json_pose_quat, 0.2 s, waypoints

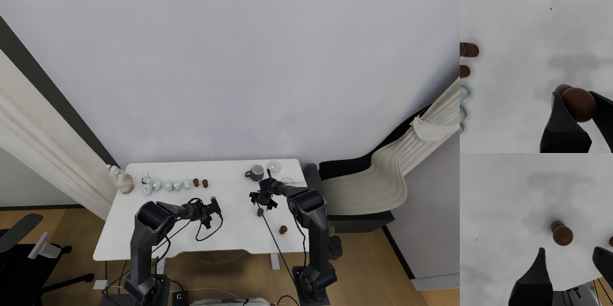R 343 -180 114, 0 1 -100, -48 -88 -1, 61. L 312 111 93, 29 -12 -95, -89 -40 -22, 35. Camera -54 11 1057, 63 -3 -78, -5 -100 1
{"right": {"position": [0.343, -0.180, 0.114], "rotation": [0.003, -0.969, 0.247, -0.001], "gripper": 0.061}, "left": {"position": [0.312, 0.111, 0.093], "rotation": [0.028, -0.821, 0.548, -0.155], "gripper": 0.035}}

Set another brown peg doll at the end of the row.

{"left": {"position": [0.347, 0.106, 0.089], "rotation": [0.052, -0.830, 0.540, -0.130], "gripper": 0.000}}
